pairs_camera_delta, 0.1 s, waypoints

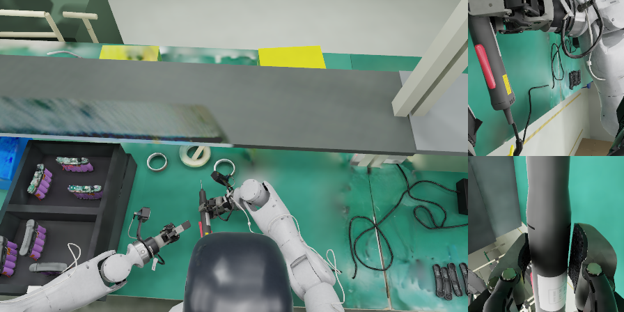R -114 205 1285, -79 31 54, 62 36 70, 35. L -164 230 1126, 74 -41 54, 42 -35 -84, 121. Camera 1376, 0 -47 -88

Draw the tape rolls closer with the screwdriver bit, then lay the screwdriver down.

R: position x=+0 y=+0 z=+0 rotation rx=-0.2 ry=+0.3 rz=+0.0 grip=-35 | L: position x=-18 y=+19 z=+15 rotation rx=-4.5 ry=-2.9 rz=-4.0
